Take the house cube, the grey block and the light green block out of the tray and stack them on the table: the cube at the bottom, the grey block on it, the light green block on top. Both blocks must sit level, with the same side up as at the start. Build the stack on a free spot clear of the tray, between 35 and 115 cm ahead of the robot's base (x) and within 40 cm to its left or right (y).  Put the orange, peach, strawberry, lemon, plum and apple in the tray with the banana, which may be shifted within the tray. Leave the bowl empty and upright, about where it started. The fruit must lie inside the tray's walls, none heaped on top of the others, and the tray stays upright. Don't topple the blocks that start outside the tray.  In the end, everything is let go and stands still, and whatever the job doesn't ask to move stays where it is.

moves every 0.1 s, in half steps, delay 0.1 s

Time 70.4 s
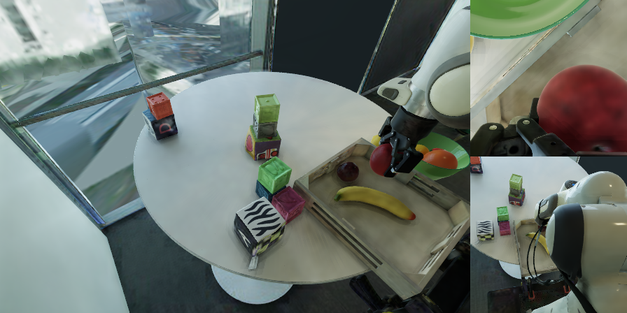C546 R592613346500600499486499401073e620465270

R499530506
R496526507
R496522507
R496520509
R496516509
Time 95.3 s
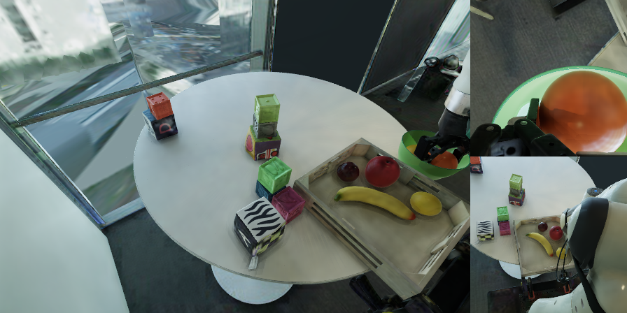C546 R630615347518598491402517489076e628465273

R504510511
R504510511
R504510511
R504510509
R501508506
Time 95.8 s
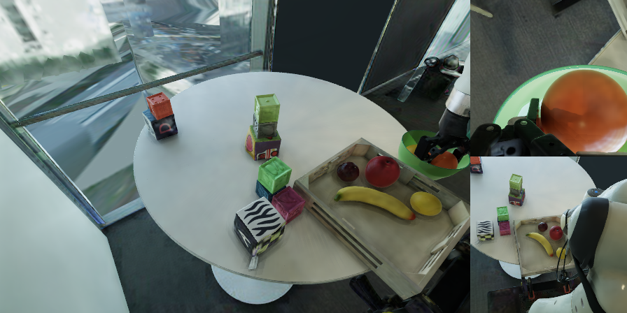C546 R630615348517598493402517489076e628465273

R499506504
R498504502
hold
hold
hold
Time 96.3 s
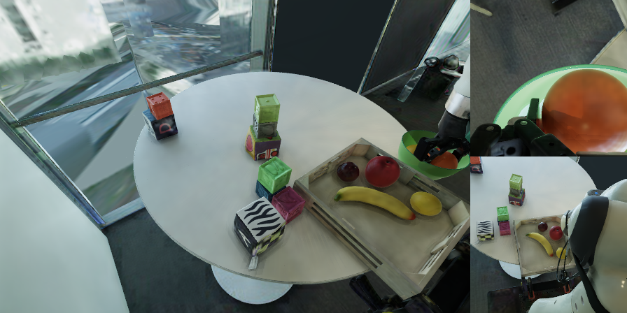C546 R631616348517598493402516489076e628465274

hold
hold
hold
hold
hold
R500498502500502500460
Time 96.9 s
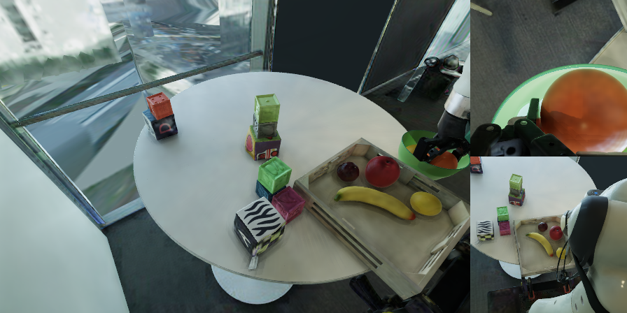C546 R630616348517598493402517489076e628465274

R500498502500502500460
R500498500500502500460
R502500498498502500460
R498476500498502500460
R494452501498502500460
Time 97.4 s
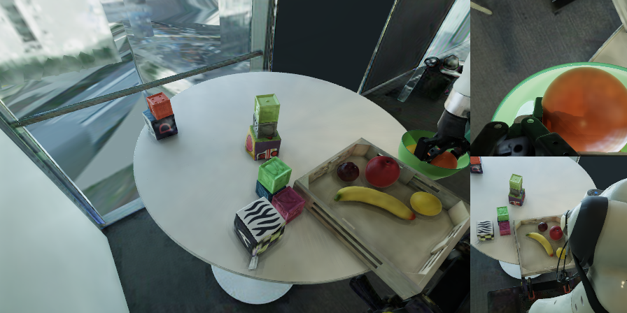C546 R630616349517598494402517489068e628465273

R484412507
R474376509500500502490
R451370481501500506490
R429376448502502511490
R419408418501502513490
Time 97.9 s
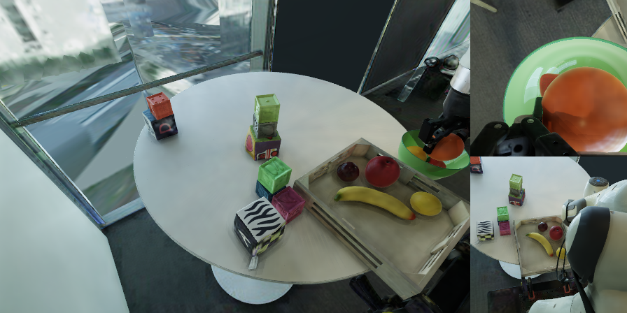C546 R627602352518598495402518489068e630462265

R421438400501502513490
R430460395499502512490
R437476393500502510490
R438484395500502510490
R440488397500502510490
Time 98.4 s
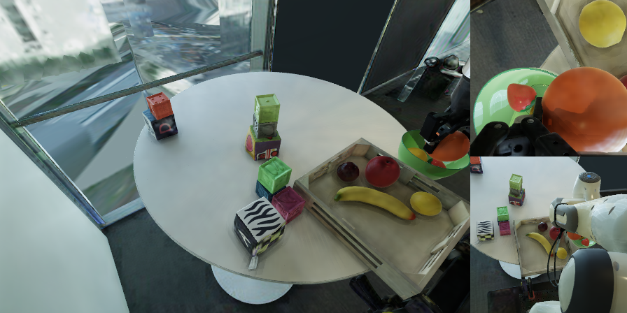C546 R612592338513599497401513489068e633459247

R439494399500502510490
R439500403499502512490
R440506408502502511490
R438518413504502511490
R435528419504502511490
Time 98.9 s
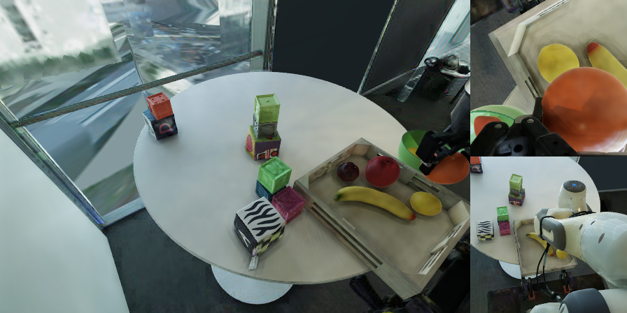C546 R601593323510599497401509489068e635459237

R438534424503502513490
R445546429504502511490
R455558433504502511490
R462564439504504511490
R471574451502504511490
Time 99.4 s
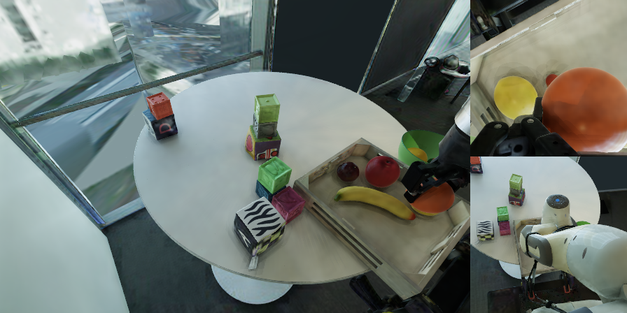C546 R592601312505600499401505489068e635459236

R481576465500504508490
R488566477499504506490
R493560486
R494552491
R495546493
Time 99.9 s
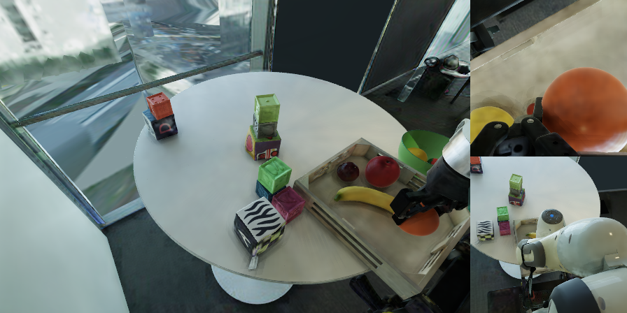C546 R589613307501600500401501489068e629459245

R495536493
R497530495
R496524497
R496522499
R496518499
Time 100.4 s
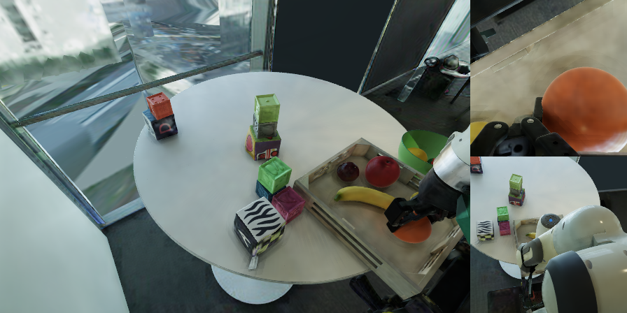C546 R589618306501600500401501489068e625460252

R499514496
R504508493
R504504493
R503502495
R501500494
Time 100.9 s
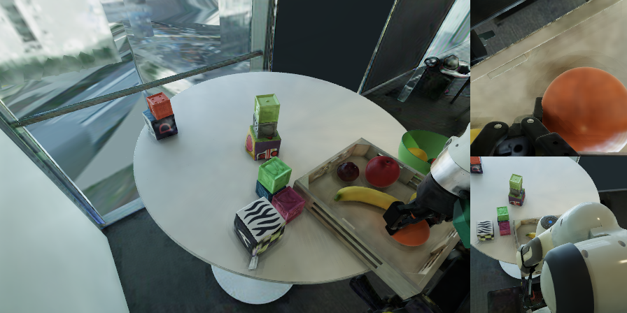C546 R589620306501600499401501490068e624460254

R501500494
R501500494
R503500495
R503500495
R505500497
R504500499
R505498503
R504498503
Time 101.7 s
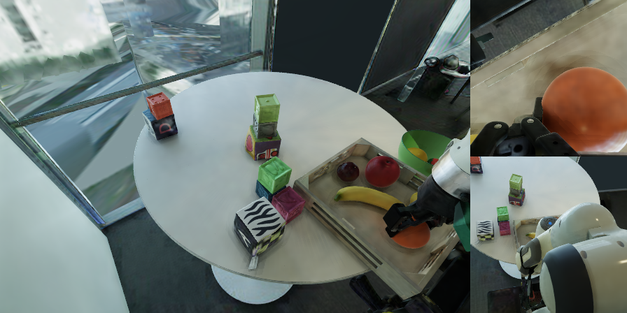C546 R589620305500600499400500491068e624460254

R502498502
hold
hold
hold
R502498500500498500515
R502498500500498500515
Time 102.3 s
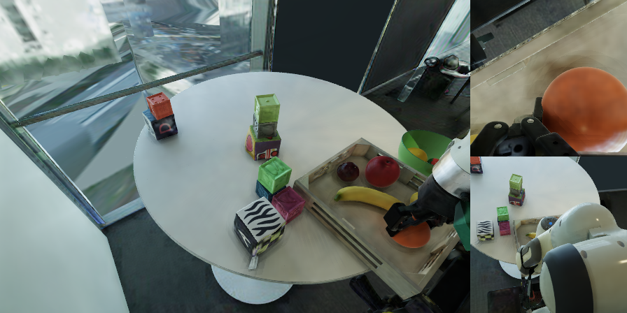C546 R589620305500600500400500491068e624460254

R502498500500498500515
R502498500500498500510
hold
hold
hold
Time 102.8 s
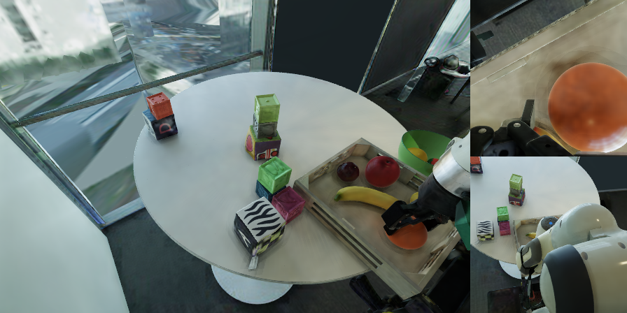C546 R589620305500600500400500490083e624460253

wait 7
R505474497500496500500
R509450496502490500500
R521416515504478503500
R531388535507468504500
R542394554507464506482
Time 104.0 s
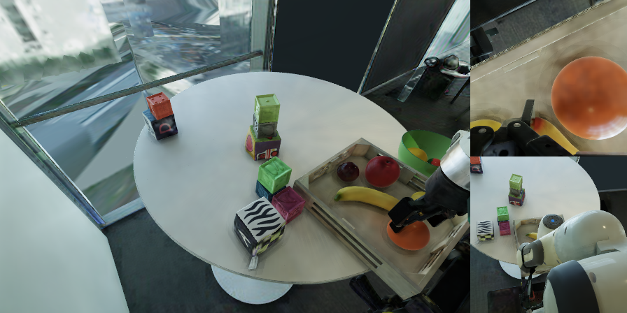C546 R591615306500600500401500483083e628459247

R548410563509464504482
R549432568508466502484
R552454574506466499494
R553466581504466499500
R554476585505468497500
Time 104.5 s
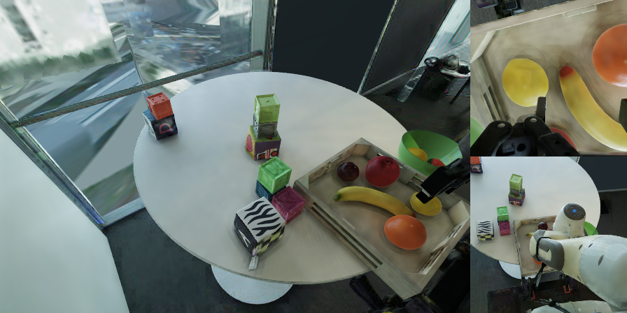C546 R600600318494600504408497461065e640460234

R557484590505468497500
R558492592503468495500
R558498592503468495500
R559506596504468493500
R559510600504468493500
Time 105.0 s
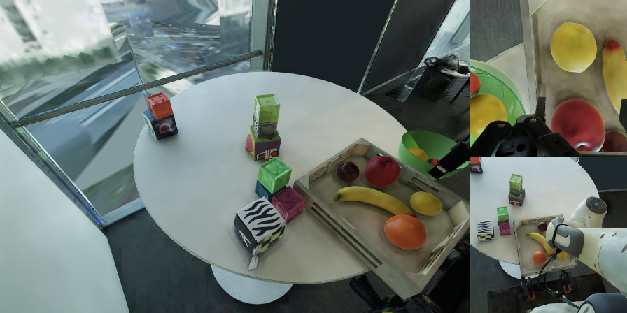C546 R609596330491599507416496446065e641459237

R554514601503468495500
R550518602503470495500
R541522597503472496500
R532524591503476496500
R524524581503478495500
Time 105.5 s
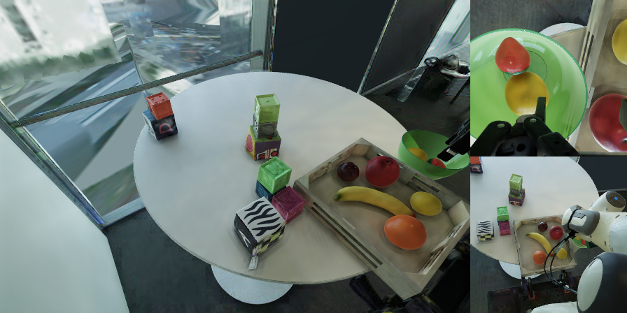C546 R620597344490599507428497431065e639459248

R515520566503484495500
R510520557503486495500
R508520551505488495500
R507518546505490497500
R507518544505492497500
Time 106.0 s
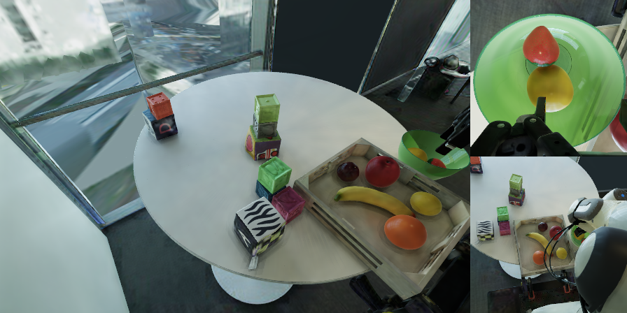C546 R625600351489599507435498424065e635460257

R507518542503492495500
R507518542503492495500
R505518542503494495500
R504516540505494495500
R501512535503496495500
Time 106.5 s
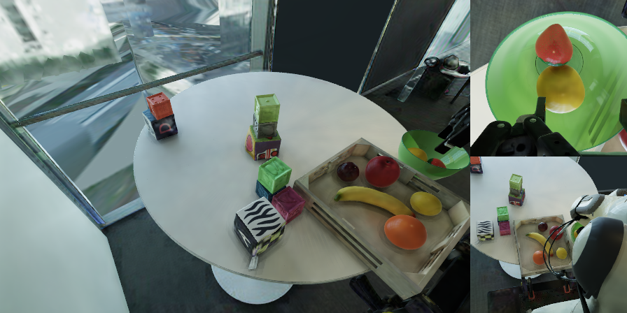C546 R626601354488599507438498421065e633461260

R500510531503498495500
R498508528
R497506526
R497506524
R497506522
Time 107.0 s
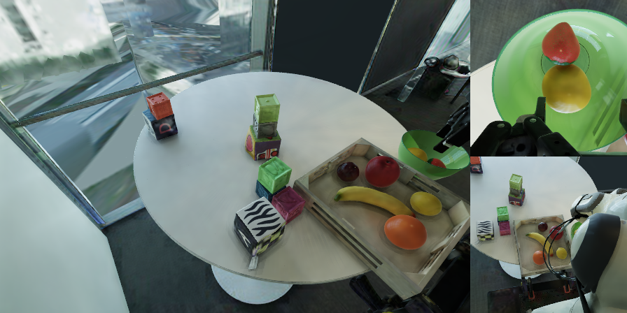C546 R627602356489599507439499420065e632461262

R499506516
R500506508
R500502502
hold
hold
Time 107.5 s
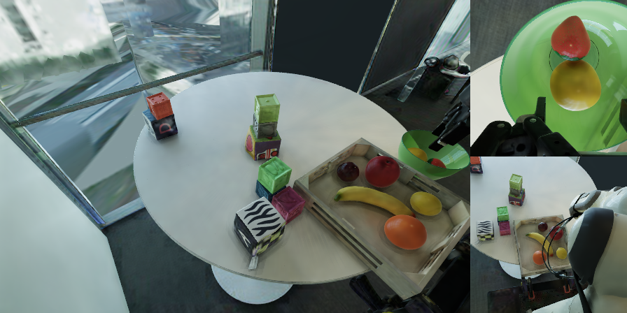C546 R626603358491599508440501420065e630462265

R498496498
R498496498
R498496498
R498496498
R498496498
R498496498
R498496498
R498498498
R499498496
R499500496
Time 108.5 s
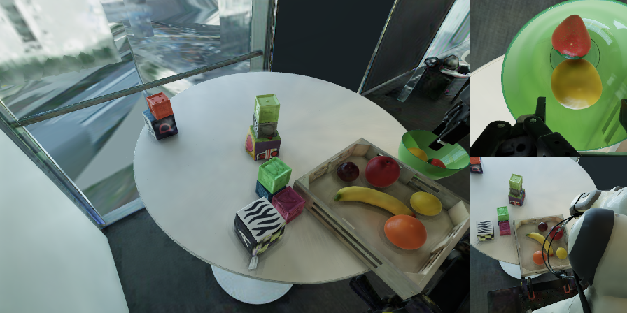C546 R626603358490599508439501421065e631462265

R499502496
R499502494
R499502494
R499502496
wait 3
R496516507500496500500
R493536515498494500500
R493556515498494500500
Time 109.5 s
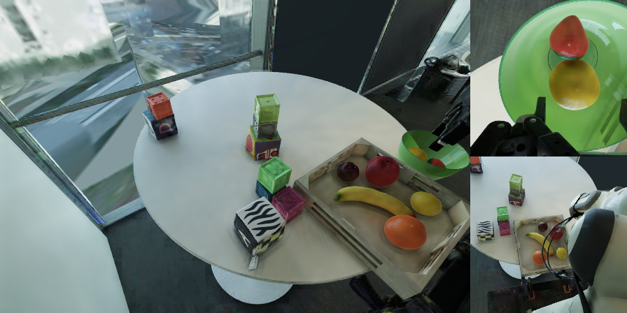C546 R626603358490599508439500421065e630462265

R496572520498494498500
R501580523501494496500
R505578526501494496500
R511564527501494494500
R513556527501496496500
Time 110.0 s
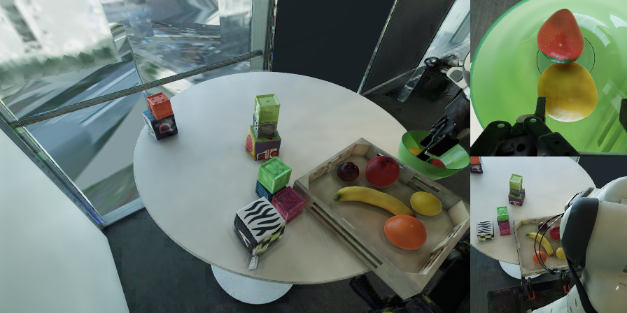C546 R623614357488599507440499420065e625465273

R513546527
R511542525
R512532523
R508532518500494498500
R508534518500494498500
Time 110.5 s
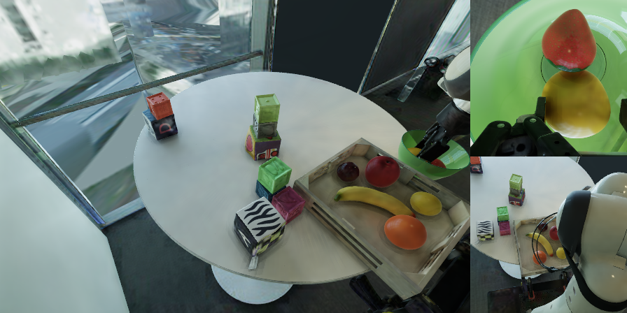C546 R623618359489599507440499420065e622468278

R507532516
R509530508
R509528498
R509526498
R507524495
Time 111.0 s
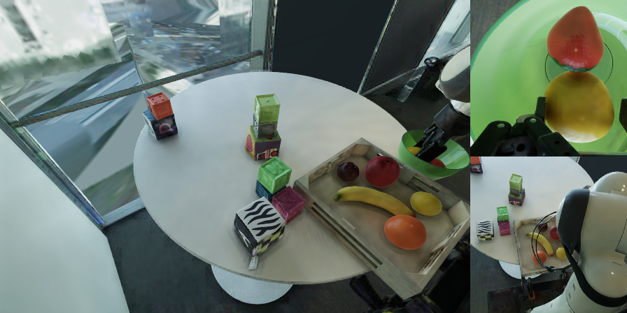C546 R623619360489599508440500420065e621469279

R507524495
R507524495
R507524495
R509524496
R507524495
R503520495
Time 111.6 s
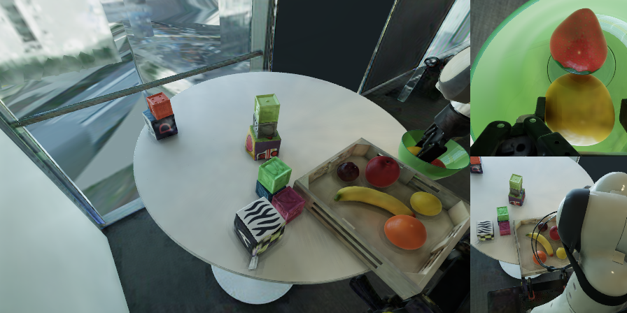C546 R624621359489599508441500419065e621469280

R500512500
R500498508
R501488516
R501484516
R499486512
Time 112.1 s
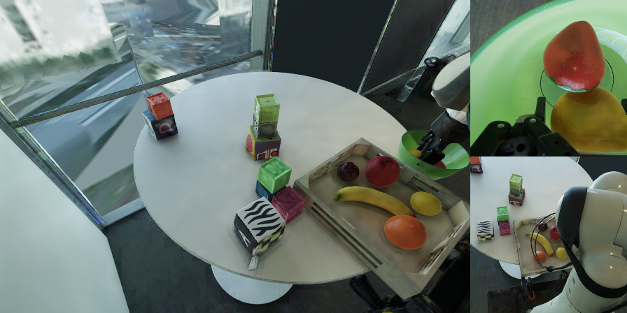C546 R624624359490599506442499419065e620471283

R501490504
R500492500
R501494496
R501494496
R501496496
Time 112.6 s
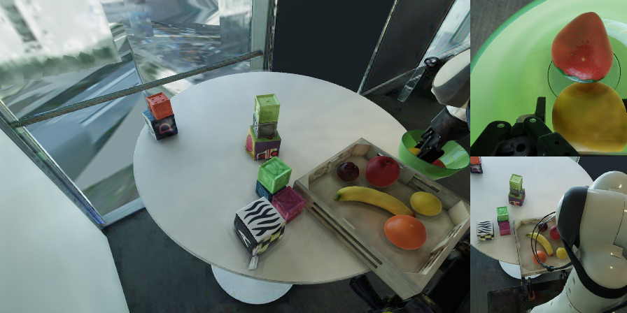C546 R624623360490599507442500419065e620471282

R501496494
R499498494
R499500494
R499500494
R499502494
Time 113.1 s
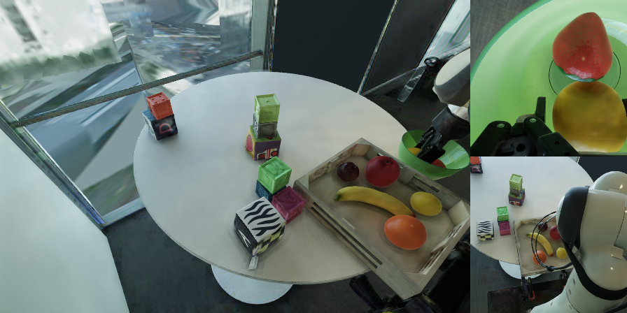C546 R624622360490599508441500419065e621470282

R499502496
hold
hold
hold
hold
R498500500500500500460
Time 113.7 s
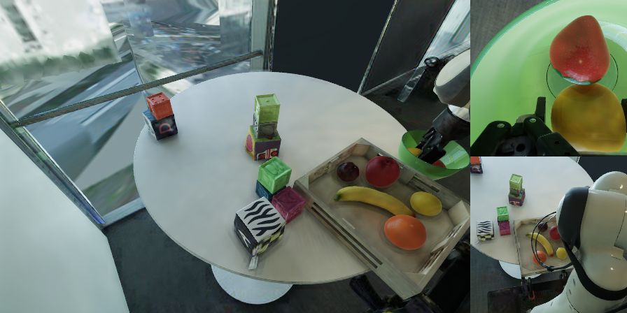C546 R624622359489599507441500419065e621470282

R498500500500500500460
R498500500500500500460
R500500500500500498460
R501476496500500498460
R500452492500500498460
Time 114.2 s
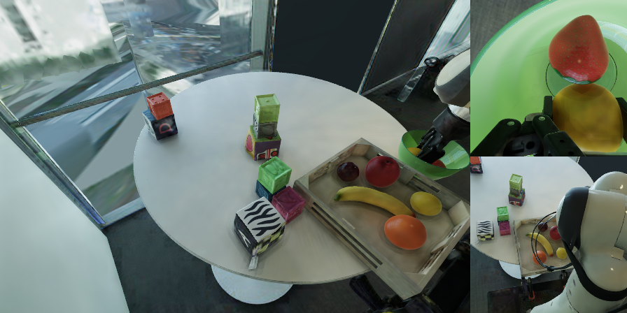C546 R624622359489599507441500419054e621470281

R495410487498504498490
R486376481498508498490
R463362464498512500490
R444362445498516500490
R424380425498516500490
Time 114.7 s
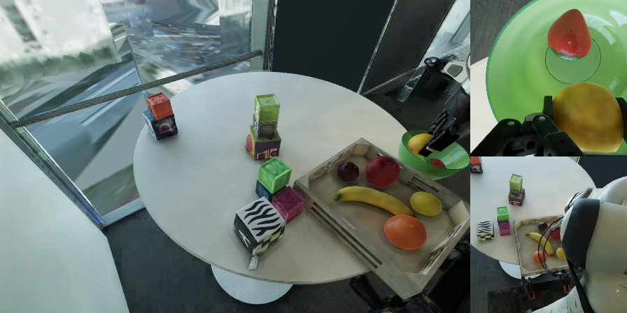C546 R623607358493600505441500419054e627464268

R414398414498516500490
R414426414500516498490
R420448422500514498490
R429464430501514496490
R434478435499512494490
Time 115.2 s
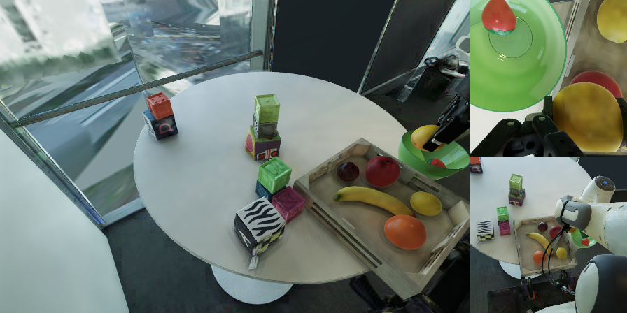C546 R607591344492600504436498424054e639459247

R434486437499512494490
R433490439499512494490
R431500440499512494490
R430506442499512494490
R432510445499512494490
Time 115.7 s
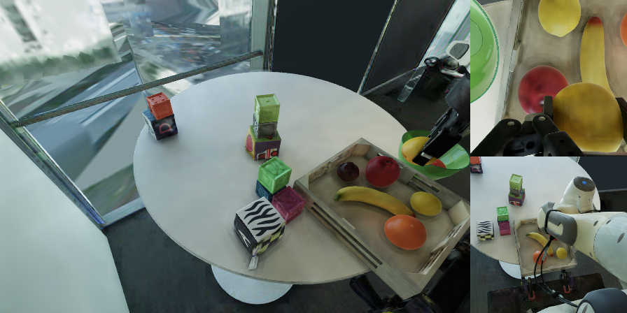C546 R592589330494600502432498427054e640459240

R429520450501514494490
R426530454501514494490
R425536460501514496490
R428552464500514498490
R431568467500514498490
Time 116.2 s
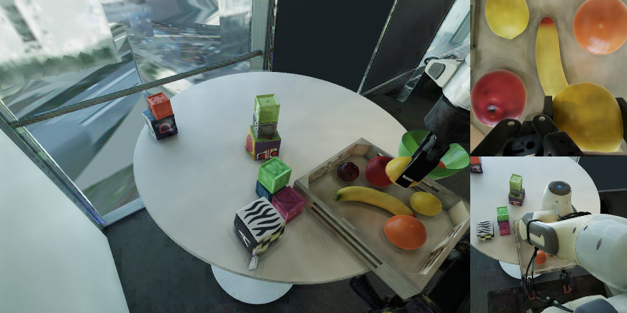C546 R582592320498600501429499430054e638459240

R437576470500514498490
R446590476498514498490
R456594485498514498490
R463592492498514498490
R470576498500512500490
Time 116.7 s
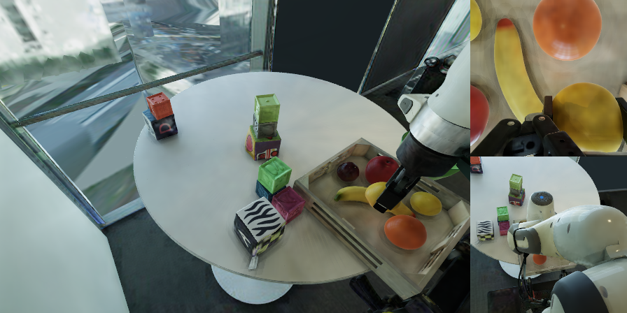C546 R574607313500600500425500434054e628459249

R475566503500510500490
R476556507500508500490
R478548510502508500490
R475538511502508502490
R476534509502506502490
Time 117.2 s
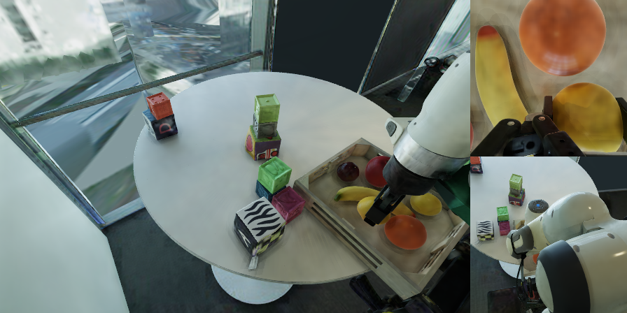C546 R574616312501600499424500435054e620461257

R476532509502506502490
R476530509
R478528510
R482522506
R485516501
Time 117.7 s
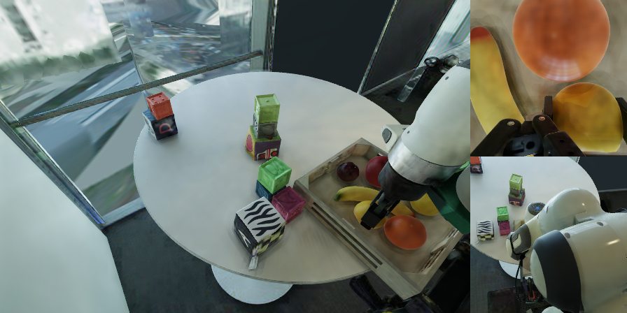C546 R573619312501600499423500436054e617462260

R485512503
R483510503
R483508503
R483508503
R483510503
R483510503
R487510503
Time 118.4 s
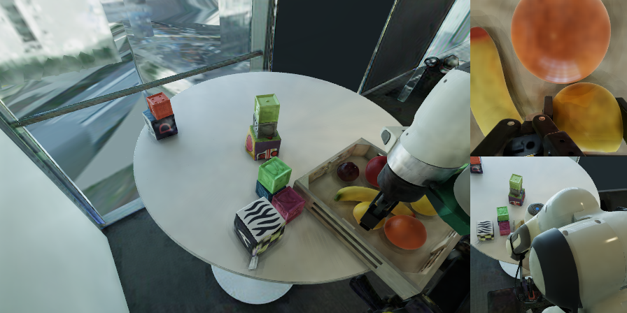C546 R573620312500600499423500436054e617463260

R491508502
R493504503
R495500505
R495498503
R497498504
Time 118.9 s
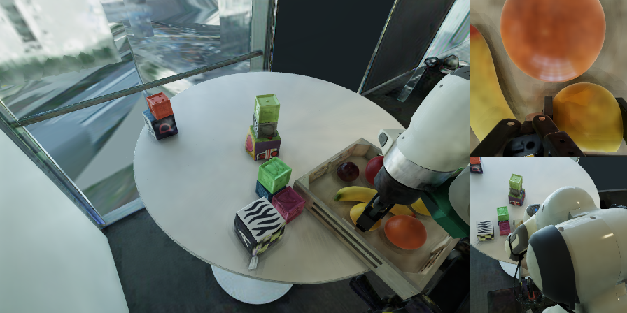C546 R572621312500600500422500437054e615463261

hold
hold
hold
hold
R502500498500500500518
R502500498500500500518
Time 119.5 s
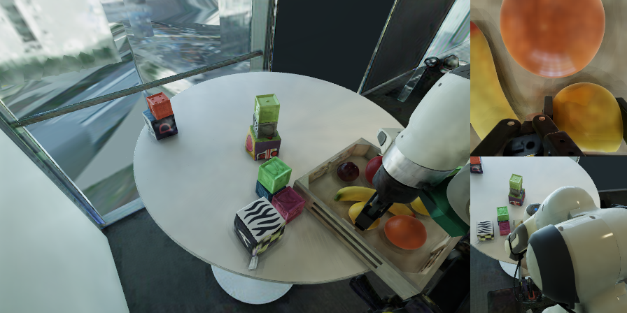C546 R571621313500600500422500437054e615463261

R502500498500500500518
R502500498500500500513
hold
hold
hold
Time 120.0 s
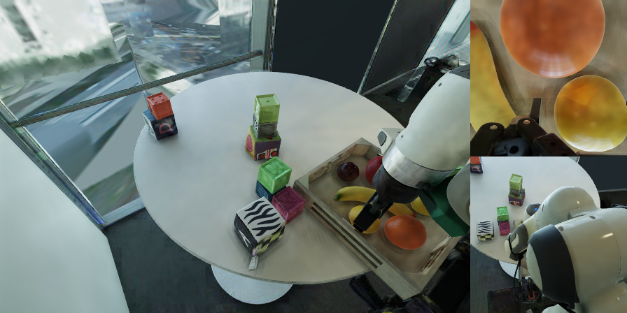C546 R571621313500600500422500437072e615463261

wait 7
R507472497500496498500
R511446494498494498500
R531412509499486494500
R550382525500480492500
R569386541502476492479
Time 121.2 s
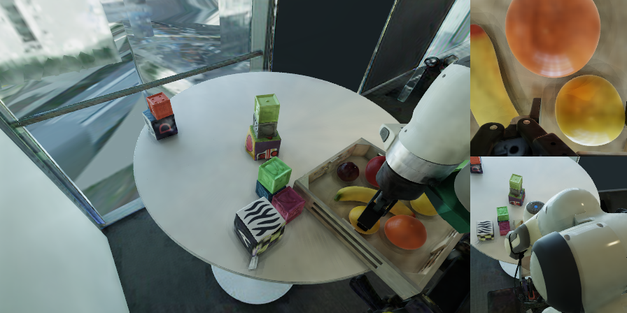C546 R573614312502600498424500435072e620461257

R583400552501476494479
R588422555501478494481
R592444556502478492491
R592458558500476490500
R590466560500476490500
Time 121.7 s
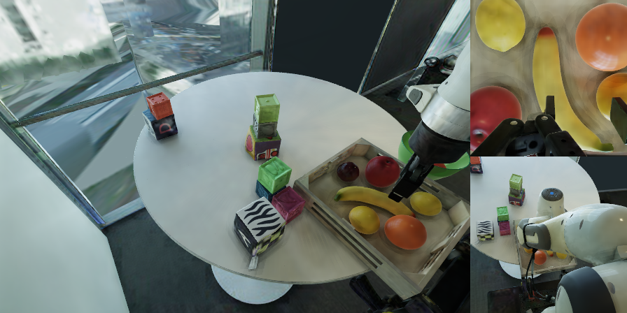C546 R586601321504600499431502427051e632459247

R591472564500476490500
R592474566500478490500
R595478565500478490500
R596482567498478489500
R596486567499476487500
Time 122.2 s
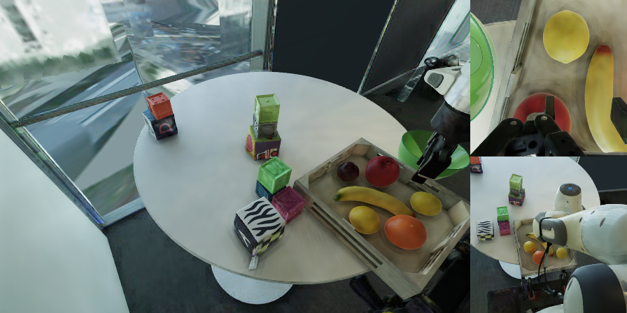C546 R600598330507600500439504421052e635459247

R596490569499476487500
R595498571499478487500
R595502573497478487500
R595504575497478487500
R571504560499482487500
